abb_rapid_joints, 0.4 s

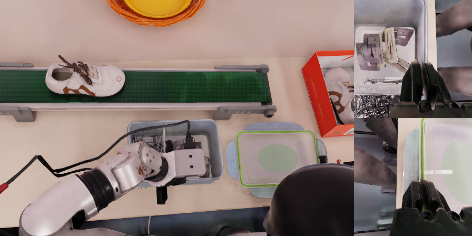R joints -4 -60 19 15 12 -29 65, 188 -182 40, 8 69 -72, 99 1 13, 2. L joints -45 78 -55 -33 -39 33 -40, 192 83 93, 1 -57 -82, -100 -4 1, 2. Camera -3 195 852, 40 -13 -91, -4 -99 12
T_ROB_R: MoveAbsJ [-3.8,-60.3,18.7,14.9,12.0,-29.4,65.0], vmax, fine, tool0;
T_ROB_R: g_MoveTo 1.8;
T_ROB_L: MoveAbsJ [-44.5,78.4,-55.4,-32.5,-38.7,33.4,-39.7], vmax, fine, tool0;
T_ROB_L: g_MoveTo 1.9;

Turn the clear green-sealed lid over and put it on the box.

T_ROB_R: MoveAbsJ [-3.2,-61.2,16.8,14.0,12.9,-31.2,63.9], vmax, fine, tool0;
T_ROB_R: g_MoveTo 0.0;
T_ROB_L: g_MoveTo 0.0;
